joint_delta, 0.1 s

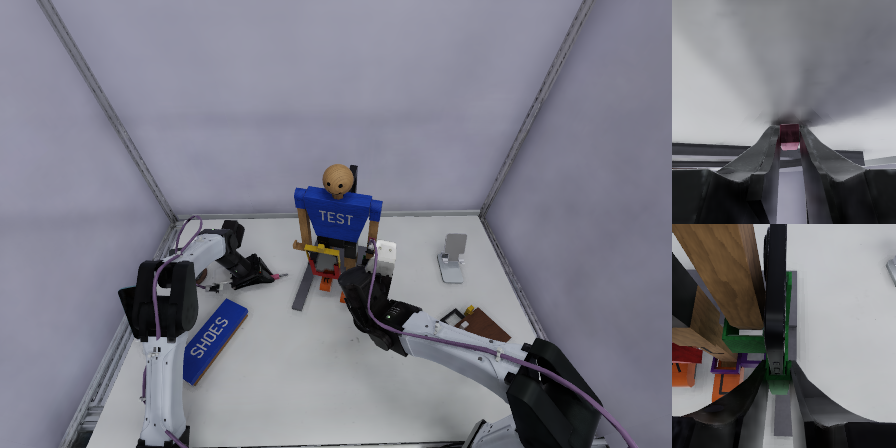R joints 45 88 56 0 54 28, 369 -120 183, 93 -22 -30, -25 -97 -3, 16. L joints -4 137 106 -53 19 -109, 484 189 12, 8 -33 -94, 97 25 0, 13. Camera -79 -18 836, 69 -1 -72, -2 -100 0

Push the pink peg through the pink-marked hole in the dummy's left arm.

R501489522460513496484 L500500500500500500487
